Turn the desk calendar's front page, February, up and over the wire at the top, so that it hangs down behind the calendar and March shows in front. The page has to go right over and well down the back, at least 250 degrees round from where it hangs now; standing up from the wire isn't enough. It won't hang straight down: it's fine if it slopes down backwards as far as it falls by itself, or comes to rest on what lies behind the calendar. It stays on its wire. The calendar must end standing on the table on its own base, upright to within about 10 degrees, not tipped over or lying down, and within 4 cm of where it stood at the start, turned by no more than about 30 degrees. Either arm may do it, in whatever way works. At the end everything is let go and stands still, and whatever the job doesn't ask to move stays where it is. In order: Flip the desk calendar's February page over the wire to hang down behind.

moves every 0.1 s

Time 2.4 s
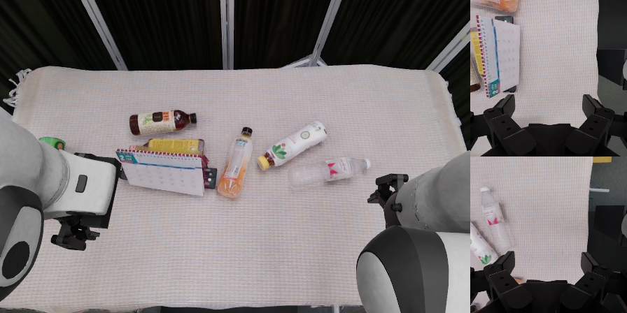C569 R560642270500600502494502400085e555560149 L439641278501600503491503400085e429560157

L505509504500507501500
L510517508500515502500
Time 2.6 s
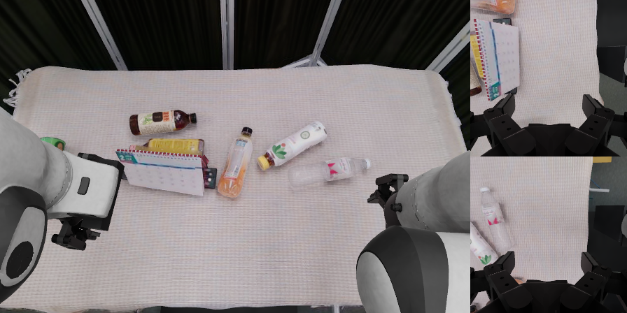C569 R560642270500600502494502400085e555560149 L440643279500600503483503401085e429559159

L516529514500522503500
L518534517500526504500
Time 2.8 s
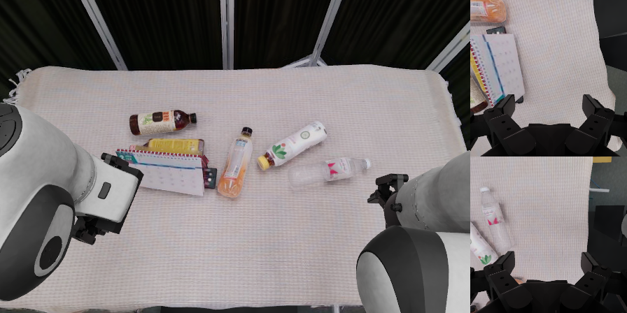C569 R560642270500600502494502400085e555560149 L444649282498600503465502406085e428557164

L519535518500527504500
L519534518500527503500
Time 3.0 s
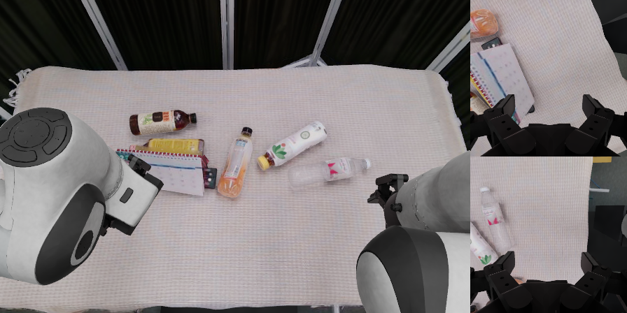C569 R560642270500600502494502400085e555560149 L449657285496600503447501415085e428555172

L518533518500528503500
L518534517500528503500
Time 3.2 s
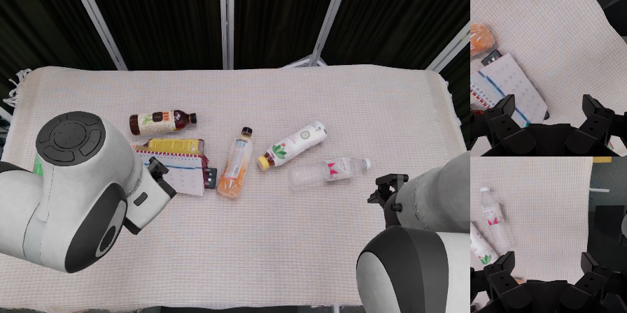C569 R560642270500600502494502400085e555560149 L453664289494600504430499429085e429553180

L519534518500527504500
L519534518500527504500
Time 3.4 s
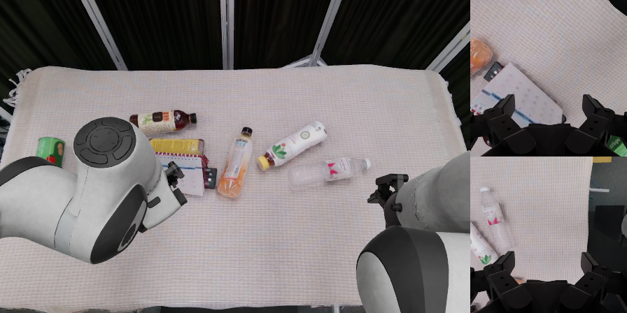C569 R560642270500600502494502400085e555560149 L457671292492600506416497445085e431552189

L519533518500527504500
L519534518500527503500
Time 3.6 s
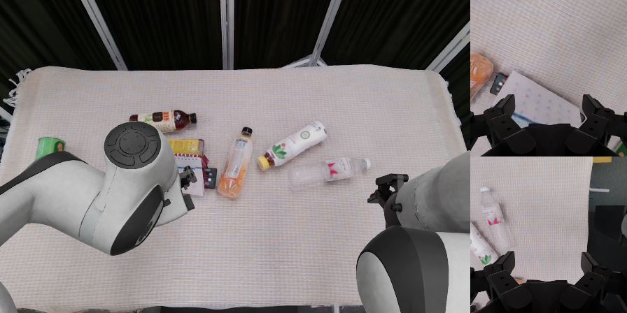C569 R560642270500600502494502400085e555560149 L460676295491599507409495459085e433552195

L519534518501528503500
L519534518501528503500
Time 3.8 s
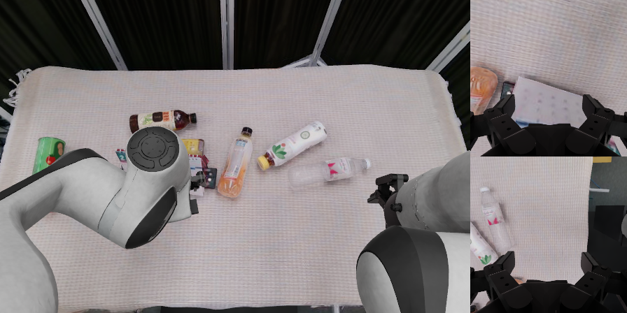C569 R560642270500600502494502400085e555560149 L465685299490599510401492485085e436553206

L514525514500520503500
L509516510500513502500
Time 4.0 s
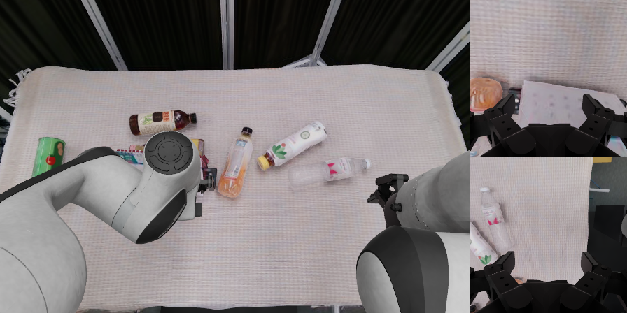C569 R560642270500600502494502400085e555560149 L468691301490599511401490498085e439555212

L503504506500506501500
L501502501
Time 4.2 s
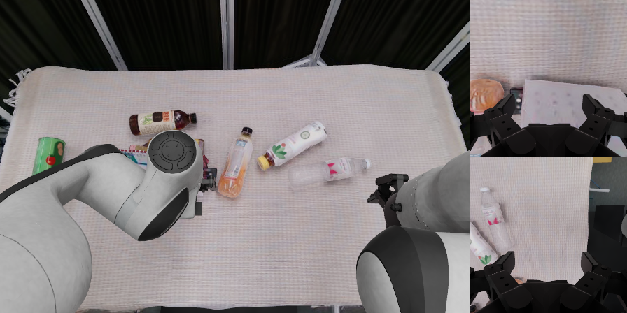C569 R560642270500600502494502400085e555560149 L469691302490599511401490501085e439555214

hold
hold
L501522499499495502500
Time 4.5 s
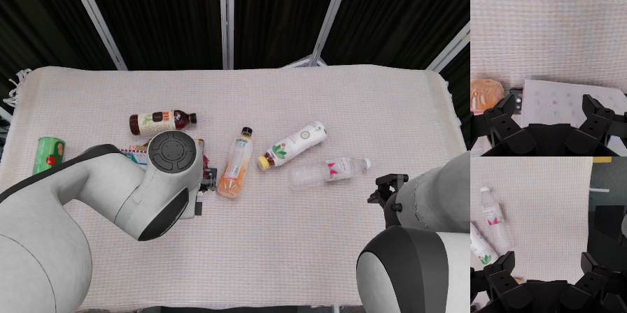C569 R560642270500600502494502400085e555560149 L468692302489599511401489500085e440555215

L501544498498490503500
L503550501498490504500
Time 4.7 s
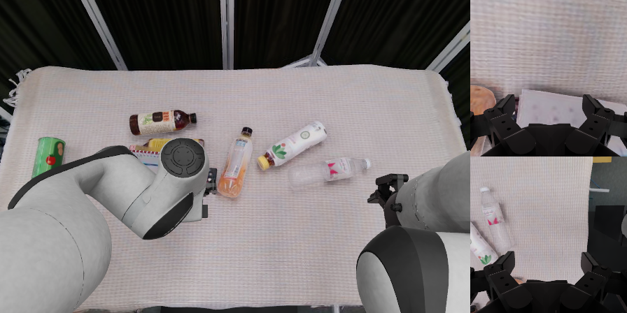C569 R560642270500600502494502400085e555560149 L469703300486599507401487492085e443558223

L503538504499491504500
L501519504500492504500
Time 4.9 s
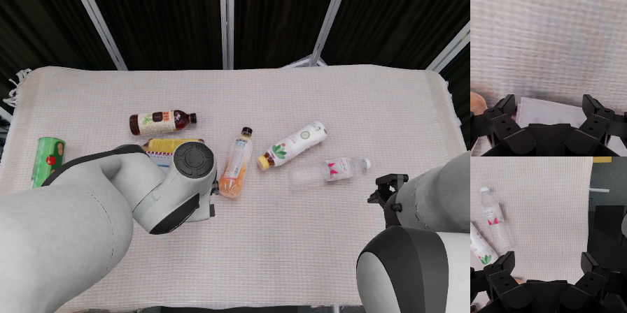C569 R560642270500600502494502400085e555560149 L469709301484599506402485487085e445561229

L501514500500493504500
L499508499501493505500
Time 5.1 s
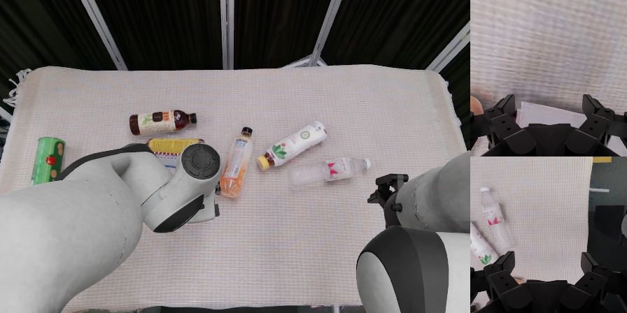C569 R560642270500600502494502400085e555560149 L469712301480598505404481480085e447563231

L497501500502493507500
L497497499502494507500
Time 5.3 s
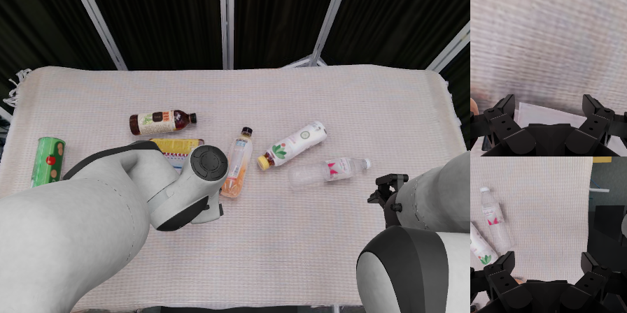C569 R560642270500600502494502400085e555560149 L469712301475597505406477475085e449564232

L496497498502494507500
L495497496502495507500
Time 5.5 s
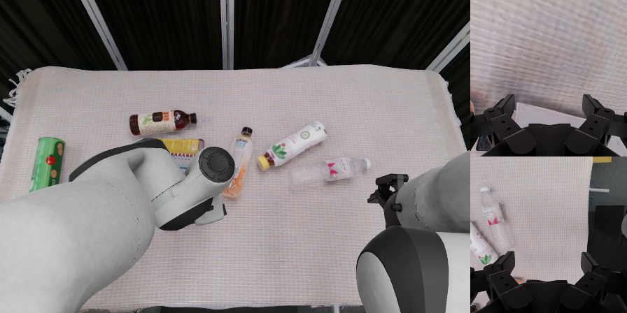C569 R560642270500600502494502400085e555560149 L468712300470595505408473471085e450564231

L496495495503496508500
L496492490503496508500
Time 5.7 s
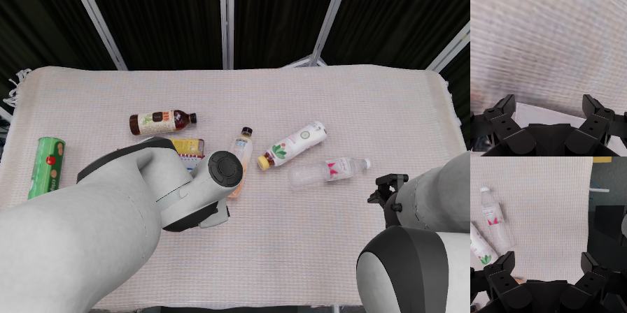C569 R560642270500600502494502400085e555560149 L468711299466594505410470469085e451563230

L495490488502496508500
L494485484502497510500
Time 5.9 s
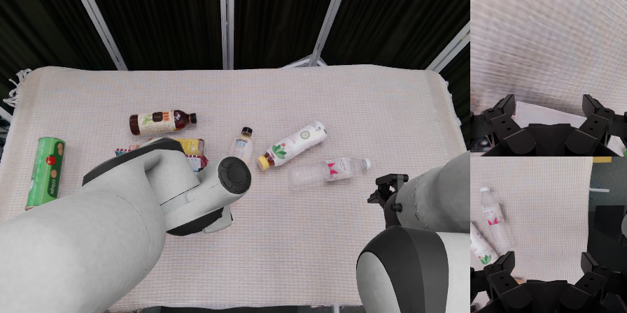C569 R560642270500600502494502400085e555560149 L467709296459591506414463465085e451562227

L495482483502498513500
L496475483502500515500
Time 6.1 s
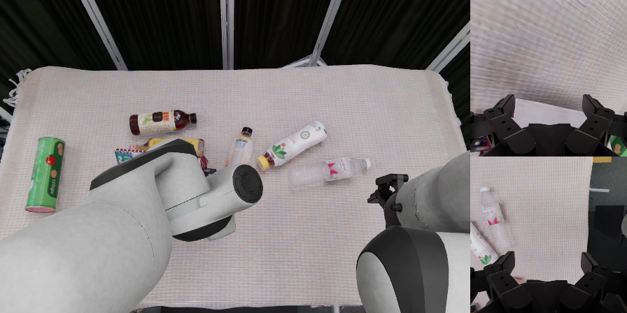C569 R560642270500600502494502400085e555560149 L466704292450586507418455464085e452561224

L497471485500501515500
L495462487501500515500
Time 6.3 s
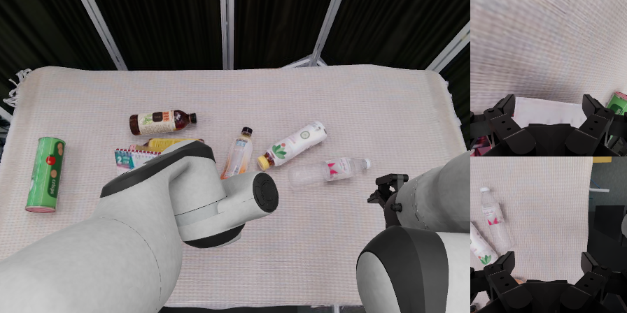C569 R560642270500600502494502400085e555560149 L465698289441580507423447464085e452559220

L496458487501499516500
L498452489502500517500
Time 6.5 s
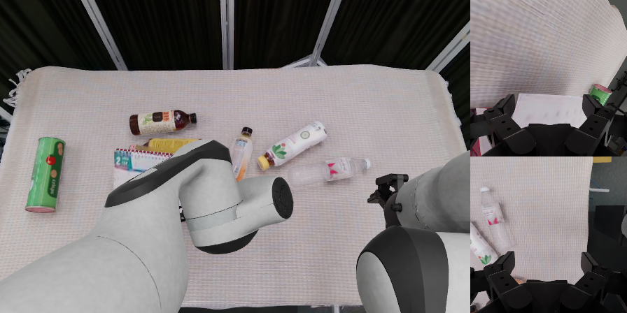C569 R560642270500600502494502400085e555560149 L464689286432572508431438463085e451558217

L501450493502500518500
L501448502501499516500
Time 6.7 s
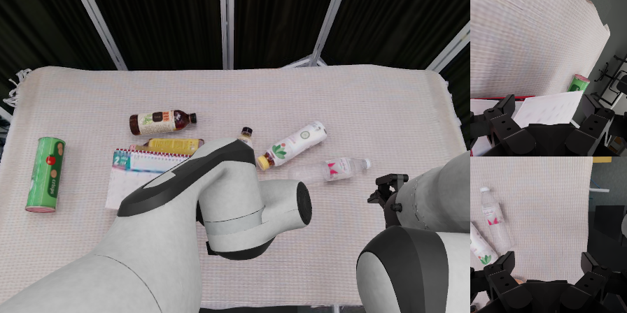C569 R560642270500600502494502400085e555560149 L464678285423563509439430462085e451557214

L501447509501499515500
L502449521501499512500
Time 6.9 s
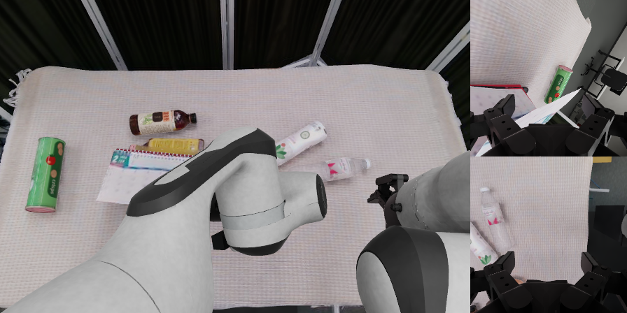C569 R560642270500600502494502400085e555560149 L464670286418557508445426461085e452557214

L504452526501500510500
L505461536500500505500
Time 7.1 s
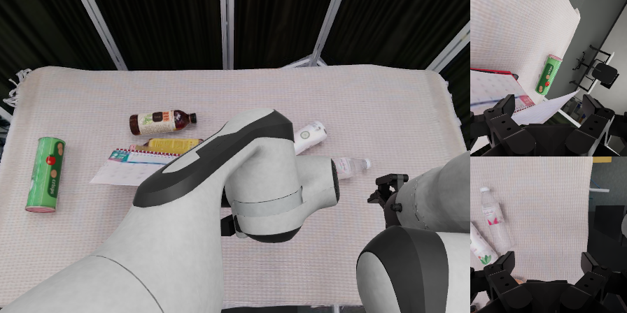C569 R560642270500600502494502400085e555560149 L465659292414551509450423461085e453558214

L504467543
L503480551
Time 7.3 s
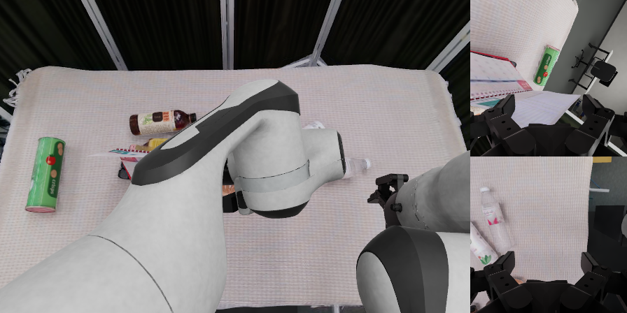C569 R560642270500600502494502400085e555560149 L466651303414550509451422461085e454559218

L504490554
L506506554
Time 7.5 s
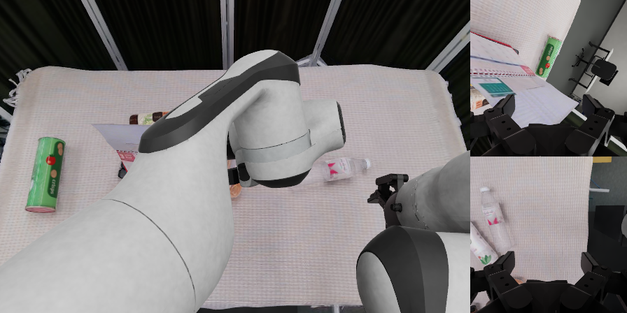C569 R560642270500600502494502400085e555560149 L467650314414550509451422461085e458563224

L505514553
L503522548495502499500
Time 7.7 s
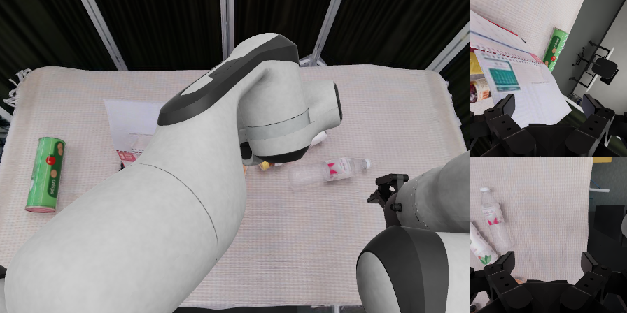C569 R560642270500600502494502400085e555560149 L468653322413549509451422461085e461567230

L502525545491505499500
L512511534490506496500
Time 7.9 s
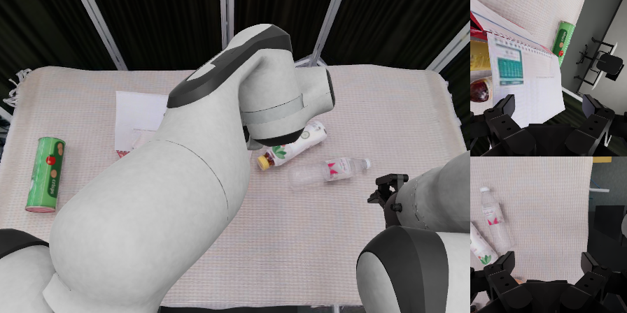C569 R560642270500600502494502400085e555560149 L468659333415552508449420470085e464573237

L522494525490507493500
L528470505490506490500
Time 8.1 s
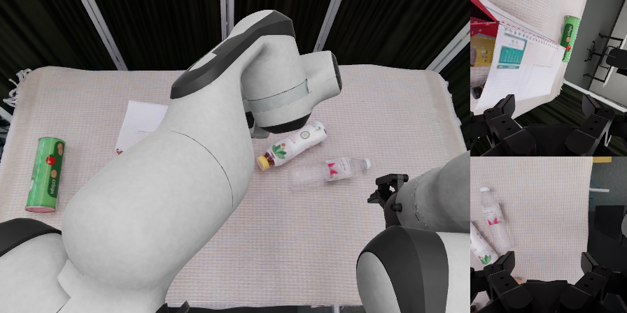C569 R560642270500600502494502400085e555560149 L474656338419557509442421479085e465574238

L524460491491505489500
L512476490495503493500
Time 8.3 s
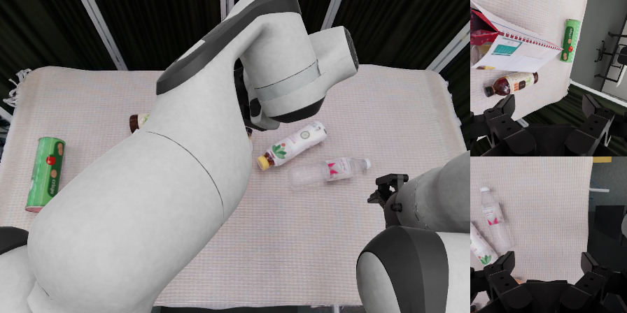C569 R560642270500600502494502400085e555560149 L478648335423564508436425485085e463572236

L502494497
L497510501
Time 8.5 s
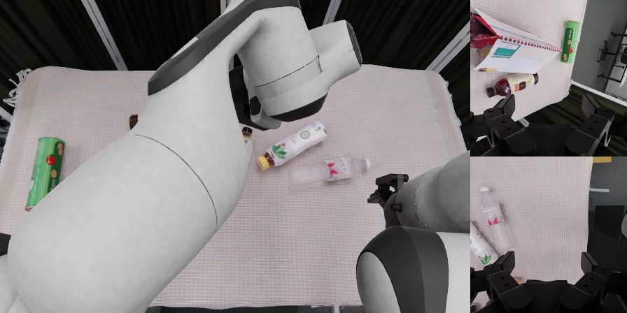C569 R560642270500600502494502400085e555560149 L478648335424564508435425486085e462571235

L500505502
L501496500
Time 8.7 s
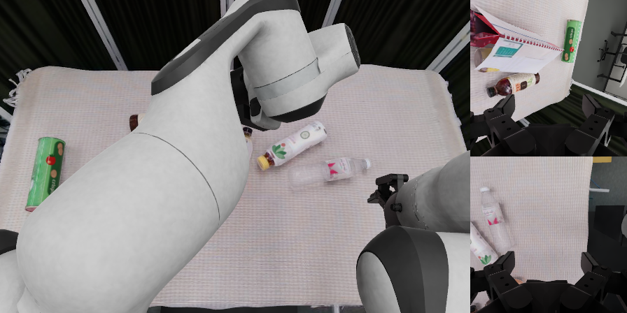C569 R560642270500600502494502400085e555560149 L479648335424564508435425486085e462571236

L499498499
L499503500
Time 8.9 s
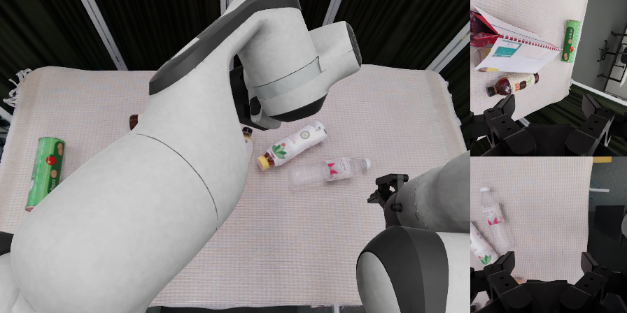C569 R560642270500600502494502400085e555560149 L478648335424564508435425486085e462571235

L499503500
hold
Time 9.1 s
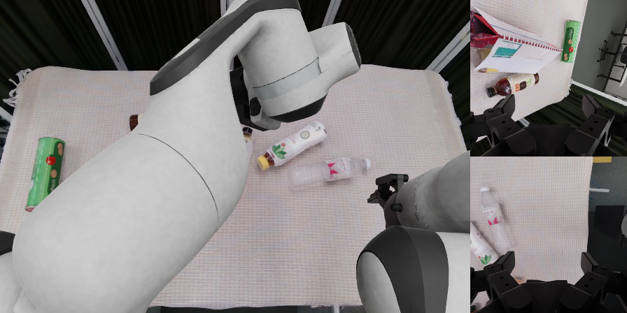C569 R560642270500600502494502400085e555560149 L478648335424564508435425486085e462571235

hold
hold
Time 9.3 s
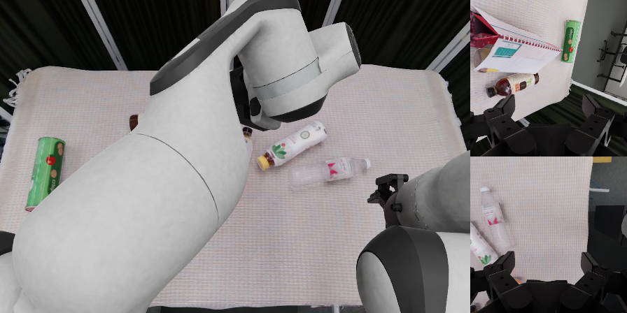C569 R560642270500600502494502400085e555560149 L478648335424564508435425486085e462571235

hold
hold
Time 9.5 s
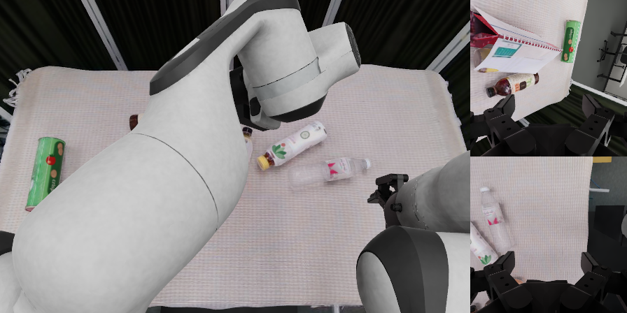C569 R560642270500600502494502400085e555560149 L478648335424564508435425486085e462571235

hold
hold
